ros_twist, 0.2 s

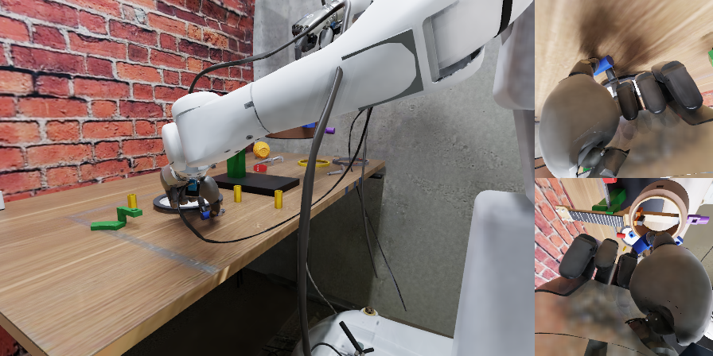R 431 -40 375, 23 -2 -97, -64 -75 -14, 18, tips -61 -149 227, -60 -178 227, -30 -140 134, -6 -137 139, 10 -146 127. L 492 336 12, -3 -26 -97, 99 -16 1, 13, tips -55 159 215, -55 182 217, -28 153 120, -7 157 116, 12 161 110. Camera 28 820 242, 52 -83 -22, -85 -53 0

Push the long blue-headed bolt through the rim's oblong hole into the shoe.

right_twist: {linear: {x: 0.000, y: 0.000, z: 0.000}, angular: {x: 0.00, y: 0.00, z: 0.00}}
right_gripper: {position: 0.000}
right_thumb: {thumb_x: 0.000, thumb_y: 0.000, thumb_z: 0.000}
right_index: {index_x: 0.000, index_y: 0.000, index_z: 0.000}
right_middle: {middle_x: 0.000, middle_y: 0.000, middle_z: 0.000}
right_ring: {ring_x: 0.000, ring_y: 0.000, ring_z: 0.000}
right_little: {little_x: 0.000, little_y: 0.000, little_z: 0.000}
left_twist: {linear: {x: -0.001, y: -0.004, z: 0.082}, angular: {x: 0.00, y: 0.01, z: 0.01}}
left_gripper: {position: 0.000}
left_thumb: {thumb_x: 0.000, thumb_y: 0.000, thumb_z: 0.000}
left_index: {index_x: 0.000, index_y: 0.000, index_z: 0.000}
left_middle: {middle_x: 0.000, middle_y: 0.000, middle_z: 0.000}
left_ring: {ring_x: 0.000, ring_y: 0.000, ring_z: 0.000}
left_little: {little_x: 0.000, little_y: 0.000, little_z: 0.000}
